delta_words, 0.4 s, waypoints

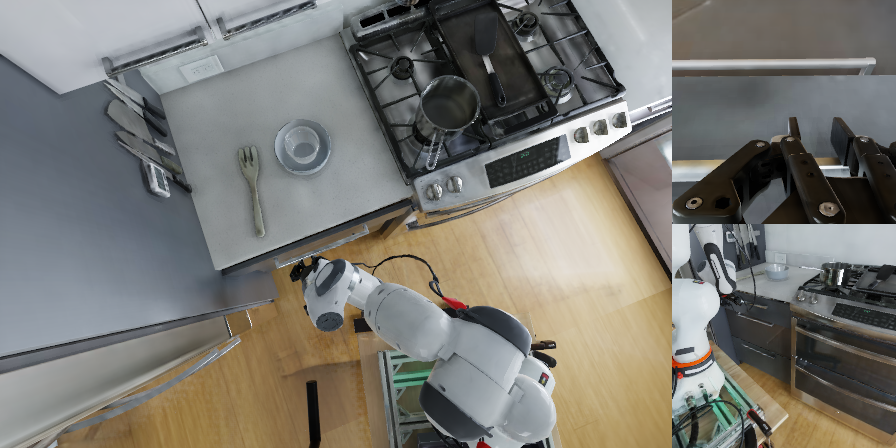R -105 1124 92, -22 81 54, -93 -1 -36, 31. Camera 1017, -1 98 18, 100 1 0

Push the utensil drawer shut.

R left 26 up 4 away 53 tipaway 2 open 1
